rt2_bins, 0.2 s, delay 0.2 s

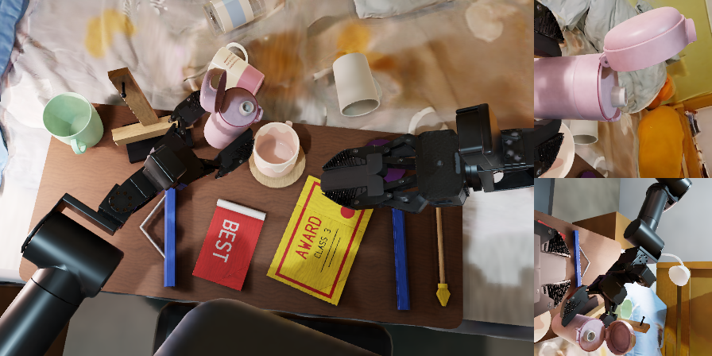R 317 -46 357, -8 88 -47, 100 9 0, 0. L 457 107 219, 77 -60 -23, -64 -71 -29, 64. Camera 164 24 925, 26 3 -97, 10 -99 0

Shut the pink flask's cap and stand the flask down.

0 128 128 128 128 128 128 255 127 120 129 154 117 123 184
